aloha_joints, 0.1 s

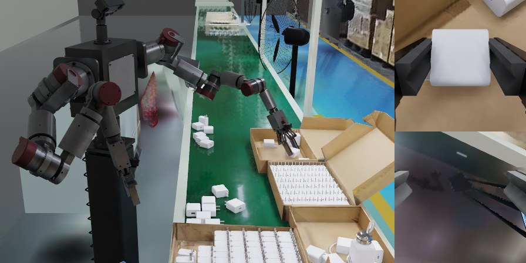R joints 135 -27 -87 -122 84 131 11, 312 -473 157, 28 -1 -96, 63 -75 20, 82. L joints 36 61 -45 -55 -48 54 -11, 672 403 34, 54 -20 -82, -34 -94 1, 48. Camera 941 -1613 857, -32 88 -34, 94 35 0
[0.625, 1.065, -0.793, -0.960, -0.842, 0.943, -0.196, 0.59, 2.362, -0.468, -1.525, -2.130, 1.465, 2.283, 0.194, 1.00]

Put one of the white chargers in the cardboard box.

[0.639, 1.068, -0.799, -0.963, -0.832, 0.933, -0.196, 0.06, 2.362, -0.468, -1.525, -2.130, 1.465, 2.283, 0.194, 1.00]
